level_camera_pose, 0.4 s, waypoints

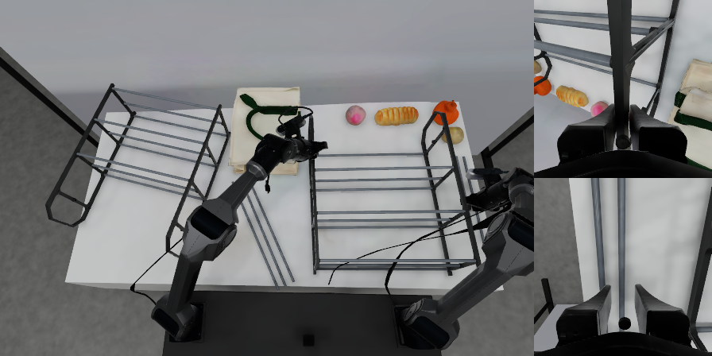R 575 1036 310, -2 100 1, -100 -2 2, 25. L 71 905 457, 46 82 34, -88 48 3, 13. Camera 1084, -7 92 38, 100 8 0
R644759328498600501400498502025 L518726364546582534412548503013

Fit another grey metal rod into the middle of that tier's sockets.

R644768327499600500400499503025 L518726364546582534412548503000
